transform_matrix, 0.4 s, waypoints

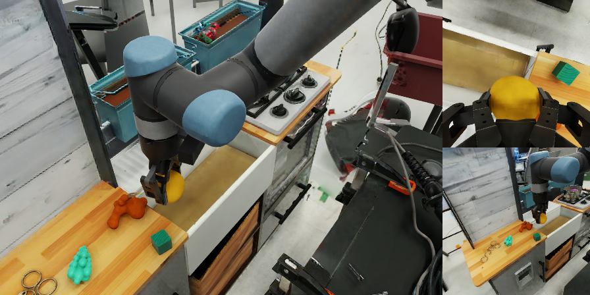R 637 102 73, -1 0 -100, -36 93 0, 54. Camera 241 406 660, 46 -54 -70, -76 -65 0
matrix: -0.934 -0.358 -0.005 0.637 -0.358 0.934 0.003 0.102 0.004 0.004 -1.000 0.073; gripper: 0.054

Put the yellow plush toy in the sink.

matrix: -0.969 -0.245 -0.005 0.669 -0.245 0.969 0.004 -0.061 0.004 0.005 -1.000 -0.032; gripper: 0.014
